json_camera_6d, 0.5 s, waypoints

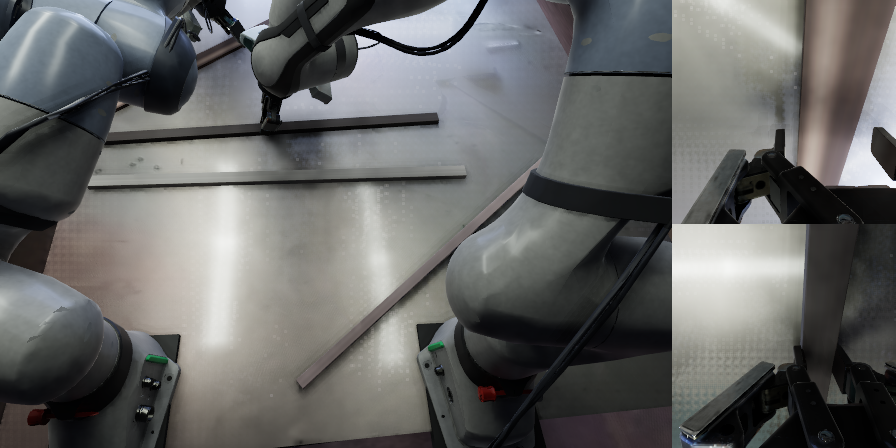R -160 -222 909, -33 49 80, 10 87 -49, 27. L -260 -493 1060, 28 21 94, -68 -65 35, 69. Camera 706, 2 -49 -87
{"right": {"position": [-0.160, -0.222, 0.909], "rotation": [0.939, 0.078, 0.336, 0.103, 0.866, -0.489], "gripper": 0.027}, "left": {"position": [-0.260, -0.493, 1.060], "rotation": [-0.680, 0.732, 0.038, -0.677, -0.647, 0.351], "gripper": 0.069}}

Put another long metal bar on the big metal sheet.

{"right": {"position": [-0.086, -0.292, 0.883], "rotation": [0.944, 0.195, 0.267, -0.040, 0.868, -0.494], "gripper": 0.000}, "left": {"position": [-0.262, -0.505, 0.993], "rotation": [-0.688, 0.725, 0.042, -0.667, -0.654, 0.357], "gripper": 0.069}}
